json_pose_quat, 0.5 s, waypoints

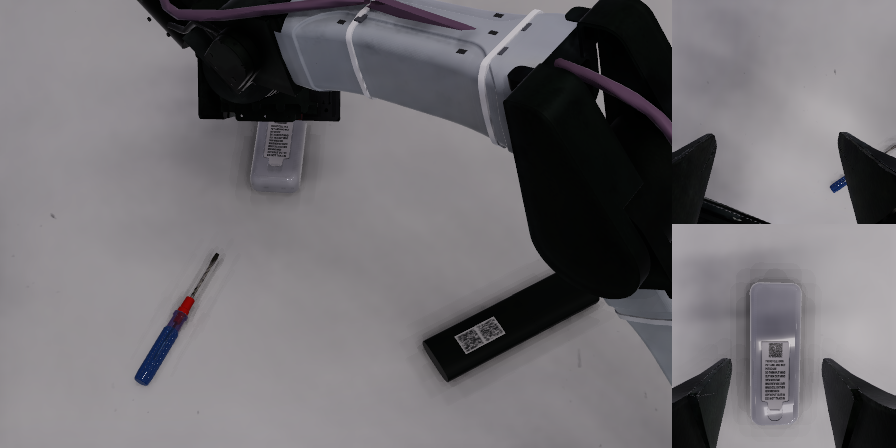R 416 50 60, 69 -8 -72, -8 -100 4, 72. L 247 329 176, 58 25 -77, 49 -86 9, 92. Camera -124 7 696, 53 -1 -85, -2 -100 0
{"right": {"position": [0.416, 0.050, 0.060], "rotation": [0.032, 0.927, -0.032, 0.371], "gripper": 0.072}, "left": {"position": [0.247, 0.329, 0.176], "rotation": [0.043, -0.906, -0.257, -0.334], "gripper": 0.092}}

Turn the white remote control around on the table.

{"right": {"position": [0.418, 0.055, 0.037], "rotation": [0.022, 0.924, -0.044, 0.379]}, "left": {"position": [0.247, 0.329, 0.177]}}
